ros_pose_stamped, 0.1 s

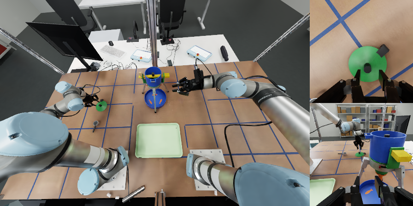R 512 -128 309, 7 94 -34, 100 -8 0, 32. L 534 574 82, 9 2 -100, 81 -58 6, 39. Camera 182 -19 813, 41 4 -91, -2 -100 -5
right_pose: {position: {x: 0.5121, y: -0.1280, z: 0.3087}, orientation: {x: -0.601, y: -0.557, z: -0.422, w: 0.389}}
right_gripper: {position: 0.0322}
left_pose: {position: {x: 0.5344, y: 0.5741, z: 0.0816}, orientation: {x: 0.888, y: 0.458, z: 0.042, w: 0.013}}
left_gripper: {position: 0.0392}

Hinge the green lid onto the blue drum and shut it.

right_pose: {position: {x: 0.5119, y: -0.1278, z: 0.3085}, orientation: {x: -0.600, y: -0.557, z: -0.422, w: 0.389}}
right_gripper: {position: 0.0315}
left_pose: {position: {x: 0.5344, y: 0.5731, z: 0.0797}, orientation: {x: 0.888, y: 0.457, z: 0.042, w: 0.014}}
left_gripper: {position: 0.0395}
